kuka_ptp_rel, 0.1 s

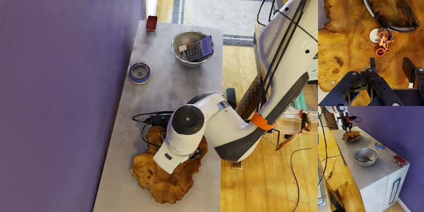R joints 53 40 -11 -100 10 140 -60, 481 462 96, 0 1 -100, -99 -15 0, 46. Camera 531 664 899, 3 -45 -89, -100 -8 0

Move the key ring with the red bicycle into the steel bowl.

PTP_REL {A1 0.00, A2 0.43, A3 0.00, A4 0.40, A5 -0.06, A6 0.22, A7 0.05}
GRIP(45.6)
